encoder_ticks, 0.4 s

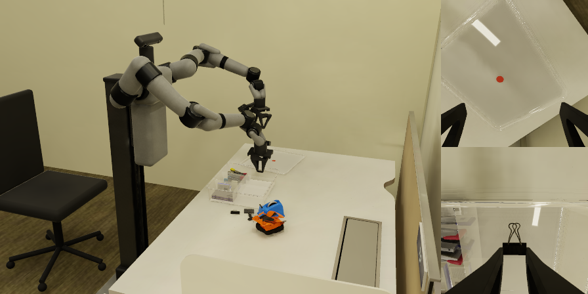R joints -45 -9 -66 -65 -16 59 -61, 451 141 73, -1 13 -99, 100 2 -1, 22. L joints -18 97 -19 -110 -16 -41 -64, 362 413 196, 0 0 -100, -71 70 0, 89. Camera 943 -1638 850, -34 88 -34, 93 36 0
1532,1942,1296,1308,1868,2715,1359,22,1840,3153,1837,801,1862,1582,1314,89

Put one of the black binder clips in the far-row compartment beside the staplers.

1576,1913,1307,1375,1837,2665,1389,15,1840,3153,1837,801,1862,1582,1314,89
